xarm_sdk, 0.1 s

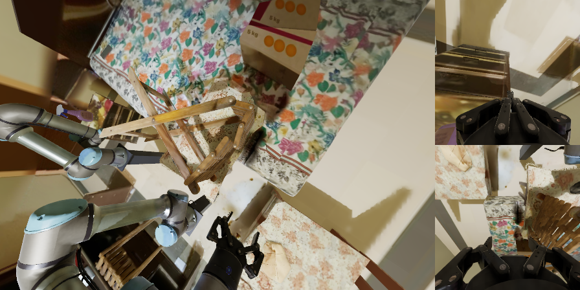R 372 -584 1004, 47 2 -88, 2 100 3, 87. L -84 810 481, -19 49 -85, -93 -36 0, 0. Camera 555 -513 1458, -6 28 -96, 54 -80 -27
right.set_servo_cartesian([371.9, -583.8, 1004.0, 177.8, 28.2, 177.6])
right.set_gripper_position(848)
left.set_servo_cartesian([-83.6, 809.7, 480.9, -179.7, 31.3, -68.6])
left.set_gripper_position(0)

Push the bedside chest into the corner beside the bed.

left.set_servo_cartesian([-84.3, 810.8, 476.5, -179.9, 32.1, -68.8])
